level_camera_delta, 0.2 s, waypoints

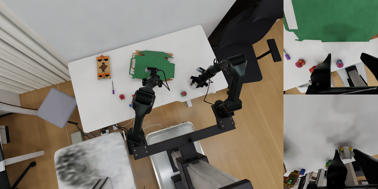R 433 1224 338, -21 97 -15, 90 13 -42, 45. L 81 1130 319, 1 99 10, 100 0 -8, 86. Camera 1255, 0 98 21, 100 0 0

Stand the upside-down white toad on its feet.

R501497502509476494493 L500500500500500500499
